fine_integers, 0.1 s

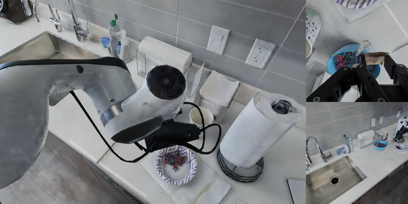R 598 -253 167, 30 22 -93, -75 66 -8, 35. Camera 290 -451 724, 51 36 -78, 58 -81 0
59827,-25333,16670,-11547,25094,1116,3531

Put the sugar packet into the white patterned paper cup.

64181,-28804,17833,-12054,26279,210,43
